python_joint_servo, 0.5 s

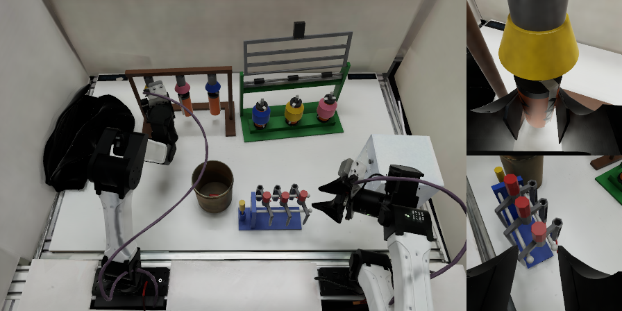R joints -12 36 34 -46 -68 -48, 169 -190 190, 44 85 -28, 89 -45 2, 46. L joints -12 123 59 60 -33 -2, 548 287 110, 93 37 -4, 37 -93 0, 38. Camera -178 14 954, 52 1 -85, 0 -100 -2
right.servo_j([-0.204, 0.631, 0.589, -0.811, -1.183, -0.831])
right.gripper.move(0.046)
left.servo_j([-0.203, 2.139, 1.037, 1.045, -0.572, -0.033])
left.gripper.move(0.038)

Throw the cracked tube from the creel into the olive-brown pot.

left.servo_j([-0.202, 2.037, 1.083, 0.875, -0.578, -0.064])
left.gripper.move(0.000)
